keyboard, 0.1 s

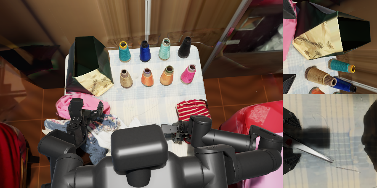R 161 1318 188, -21 98 0, -3 -1 100, 54. L -266 1100 318, 7 62 78, 100 0 -9, 108. Camera 1331, -1 95 30, 100 1 0

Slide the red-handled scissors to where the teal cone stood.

R> d3 s4 x1
